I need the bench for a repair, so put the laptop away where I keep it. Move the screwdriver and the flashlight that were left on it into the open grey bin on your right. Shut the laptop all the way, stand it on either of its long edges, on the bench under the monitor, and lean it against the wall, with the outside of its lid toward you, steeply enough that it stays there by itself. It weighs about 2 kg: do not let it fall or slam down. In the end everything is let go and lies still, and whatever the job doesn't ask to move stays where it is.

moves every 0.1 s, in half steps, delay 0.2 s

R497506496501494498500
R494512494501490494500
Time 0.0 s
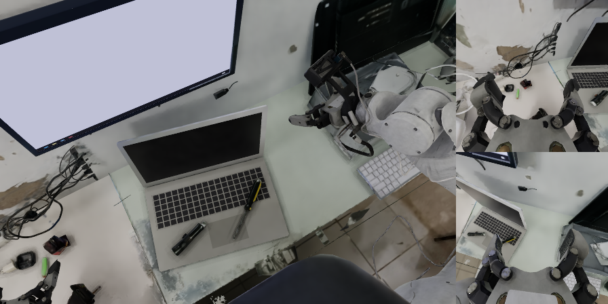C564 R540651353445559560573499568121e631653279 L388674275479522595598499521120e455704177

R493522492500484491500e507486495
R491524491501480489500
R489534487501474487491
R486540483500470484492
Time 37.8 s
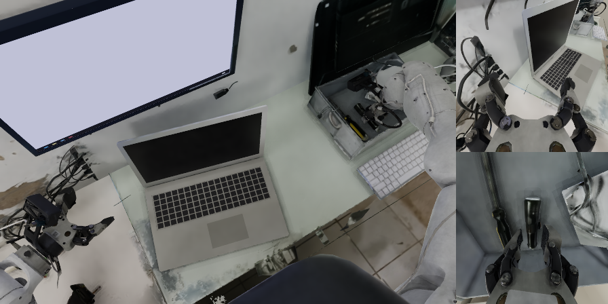C564 R615727388498598521588492547039e605636304 L419684312557521580581500442109e416683191

R501502498 L505518516497512505500
L507516513495510504500
L512508516499512502500
L509508516498510504500
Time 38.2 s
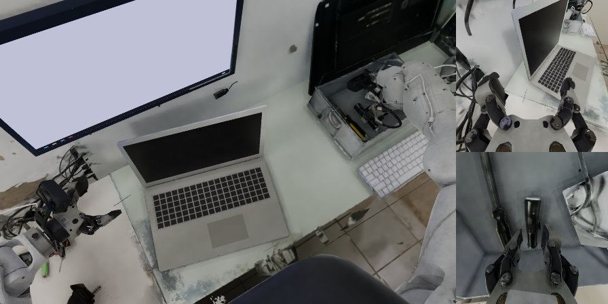C564 R615727388498598521588492547039e605637304 L423686317566521572573500432109e404667195

L504510514498508504500
L506506510499508502500e493450533
L503506506498504504500
L503504506498504504500
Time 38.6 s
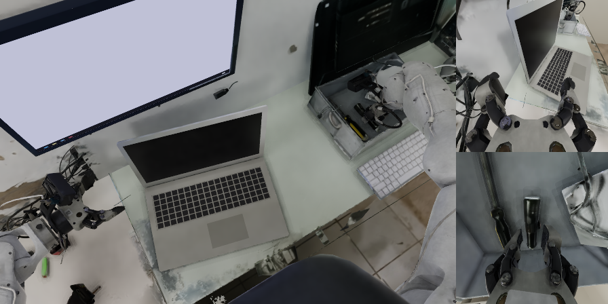C564 R616727388498598521588492547039e605637304 L426686320571520567569500427109e401656202

L506502510500506500500
L508504511499506502500
L503506506498504504500
Le502478517
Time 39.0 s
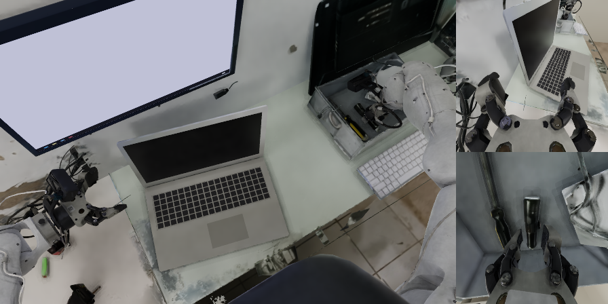C564 R616727388498598520588492547039e605637304 L427687322574521564566501425109e401650207

Le501486510
hold
hold
hold
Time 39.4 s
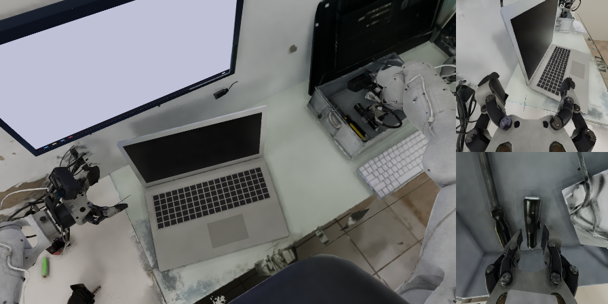C564 R616727388498598520588492547039e605637304 L427687322574522563565501424109e401646210

hold
hold
R501476498 L515506515
R502450496 L529512527
R504430497 L542514532
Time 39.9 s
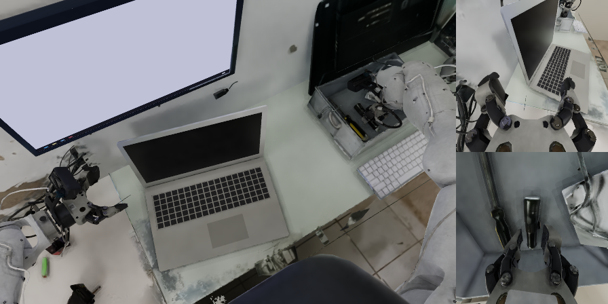C564 R615726387498598520588492547039e605636303 L428688323574522563565501424109e401646210

R504424497 L539518533
R501426498 L537516532498502499500
R494428494503502504500 L535514528
R487428491502504505500e532478474 L532512524
